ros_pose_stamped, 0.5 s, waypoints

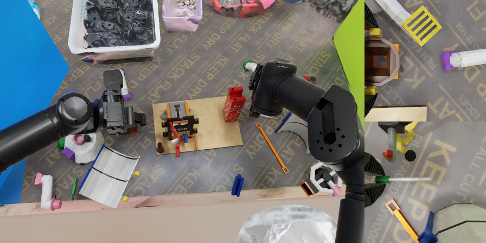R 583 -251 15, 2 -1 -100, -97 25 -2, 11. L 518 183 47, 26 3 -97, 13 -99 0, 89. Camera 146 3 873, 42 0 -91, 0 -100 0
right_pose: {position: {x: 0.5825, y: -0.2509, z: 0.0153}, orientation: {x: -0.612, y: 0.791, z: -0.008, w: 0.004}}
right_gripper: {position: 0.0114}
left_pose: {position: {x: 0.5183, y: 0.1829, z: 0.0468}, orientation: {x: -0.989, y: -0.065, z: -0.130, w: 0.009}}
left_gripper: {position: 0.0888}

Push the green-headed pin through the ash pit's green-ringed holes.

right_pose: {position: {x: 0.5479, y: -0.2334, z: 0.1974}, orientation: {x: -0.575, y: 0.798, z: 0.096, w: 0.156}}
right_gripper: {position: 0.0000}
left_pose: {position: {x: 0.5182, y: 0.1830, z: 0.0468}, orientation: {x: -0.989, y: -0.066, z: -0.130, w: 0.009}}
left_gripper: {position: 0.0480}
